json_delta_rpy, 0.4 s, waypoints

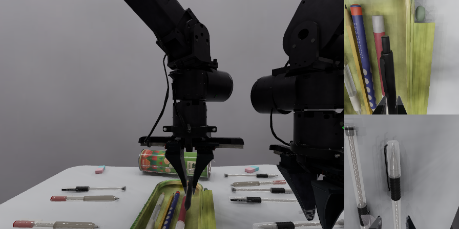R 220 -197 42, 1 0 -100, -99 -12 -1, 23. L 281 -30 58, 0 0 -100, -15 -99 0, 8. Camera -28 -8 190, 100 2 -3, 2 -100 -1

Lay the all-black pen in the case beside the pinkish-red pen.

{"right": {"position": {"x": -0.2, "y": 0.3, "z": -28.2}}, "left": {"position": {"x": 0.6, "y": -0.6, "z": -37.5}, "rotation": {"roll": -0.7, "pitch": 0.3, "yaw": 0.0}, "grip": 0.04}}
